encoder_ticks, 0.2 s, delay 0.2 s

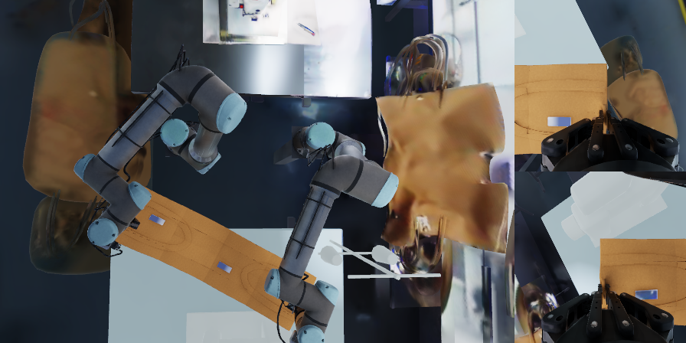R joints 247 -66 67 -91 -80 185, -682 -209 363, -7 -15 -99, 47 87 -16, 9. L joints -131 -111 112 -93 -99 -193, -327 462 364, 8 13 -99, 46 87 15, 9. Camera -221 70 1548, 5 -8 -100, 1 -100 8
4859,1292,2806,1016,1133,4157,9,563,790,3321,992,927,-142,9

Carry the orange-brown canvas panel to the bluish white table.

4855,1290,2846,979,1131,4128,0,566,836,3331,931,928,-165,0
